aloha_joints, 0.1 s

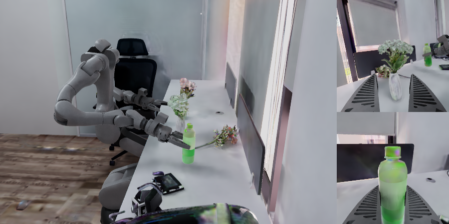R joints -125 -58 11 -131 61 -4 -43, 546 -410 148, 93 -23 -28, -24 -97 -1, 66. L joints 146 32 -1 -133 -8 -23 -7, 348 89 165, 84 -54 -2, -54 -83 -14, 88. Camera 590 -1761 809, -10 93 -34, 99 11 0
[2.553, 0.566, -0.011, -2.319, -0.132, -0.393, -0.123, 0.74, -2.181, -1.019, 0.184, -2.292, 1.062, -0.072, -0.759, 0.55]

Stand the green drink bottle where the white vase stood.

[2.553, 0.566, -0.011, -2.319, -0.132, -0.393, -0.123, 0.75, -1.896, -1.028, 0.009, -2.216, 1.074, -0.160, -0.717, 0.49]
